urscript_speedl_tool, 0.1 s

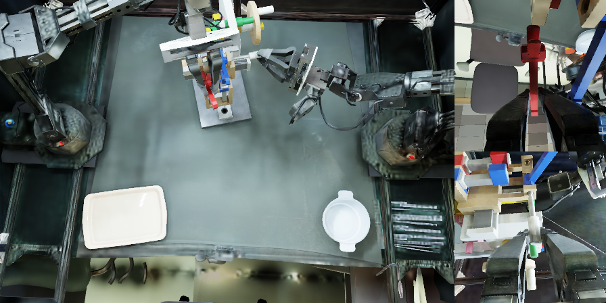R 72 686 411, -94 0 33, 1 -100 1, 12. L -41 648 310, 16 75 -64, 96 4 29, 8. Camera 972, -1 96 27, 100 1 0

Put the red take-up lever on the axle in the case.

speedl(in_tool([0.000, 0.000, 0.000, 0.00, 0.00, 0.00]), a=5) # right
rq_move(255) # right
speedl(in_tool([0.022, 0.014, 0.000, 0.11, -0.04, 0.19]), a=5) # left
rq_move(255) # left
